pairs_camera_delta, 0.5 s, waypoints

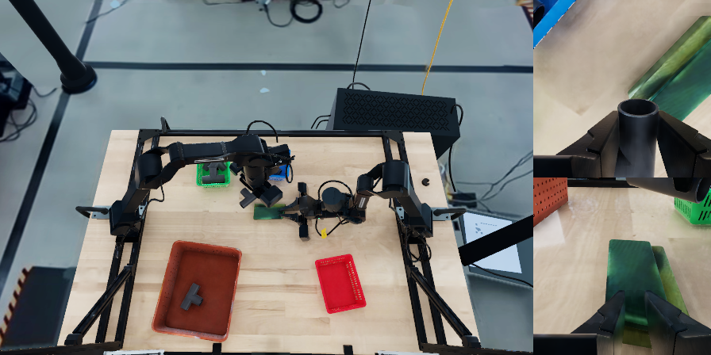R 51 118 1057, -96 10 26, 2 -91 42, 13. L -32 48 1023, 3 51 86, 67 63 -40, 23. Camera 1031, 0 -43 -90

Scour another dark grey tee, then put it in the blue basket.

R: position x=+2 y=+2 z=+4 rotation rx=-0.4 ry=+2.1 rz=-0.7 grip=-1 | L: position x=+9 y=-124 z=+10 rotation rx=+0.0 ry=-8.7 rz=-33.4 grip=-23
